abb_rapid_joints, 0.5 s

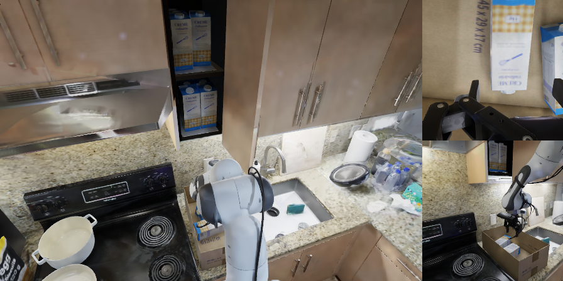R joints 5 19 -6 -125 5 146 73, 566 -9 151, 1 1 -100, 97 23 1, 86. Camera -253 157 1198, 81 -15 -57, -18 -98 -1
MoveAbsJ [4.9,18.9,-5.9,-125.0,5.0,145.6,72.7], vmax, fine, tool0;
g_MoveTo 85.7;

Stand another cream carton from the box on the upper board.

MoveAbsJ [4.8,18.8,-5.2,-124.6,5.8,146.8,72.8], vmax, fine, tool0;
g_MoveTo 85.8;
